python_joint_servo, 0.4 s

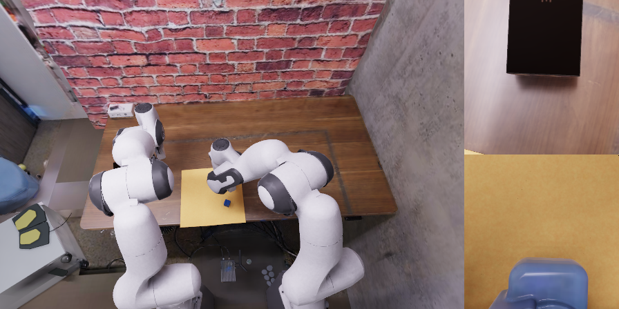R joints 17 29 13 -122 -11 150 -30, 486 45 70, -1 1 -100, 92 40 -1, 53. L joints 6 30 1 -106 -1 136 -51, 638 339 145, 0 0 -100, 97 25 0, 76. Camera -109 9 1238, 53 -1 -85, -6 -100 -3
right.servo_j([0.299, 0.511, 0.228, -2.136, -0.187, 2.624, -0.528])
right.gripper.move(0.053)
left.servo_j([0.110, 0.517, 0.026, -1.845, -0.014, 2.365, -0.887])
left.gripper.move(0.076)

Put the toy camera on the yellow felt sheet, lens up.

right.servo_j([0.347, 0.615, 0.181, -2.085, -0.241, 2.679, -0.470])
right.gripper.move(0.047)
left.gripper.move(0.078)
